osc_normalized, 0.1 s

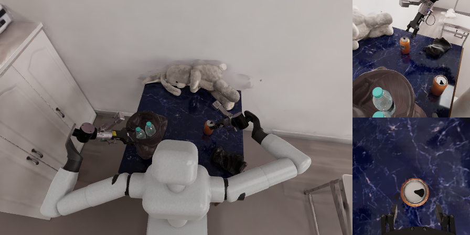R 466 -229 155, 41 37 -83, 67 -74 0, 70. L 276 243 318, 29 -70 -65, -92 -39 1, 69. Camera -195 -17 1263, 54 3 -84, 5 -100 -1

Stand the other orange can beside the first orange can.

[0.000, 0.000, 0.000, 0.000, 0.000, 0.000, -1.00, 0.002, -0.008, -0.008, 0.000, 0.000, 0.000, -1.00]
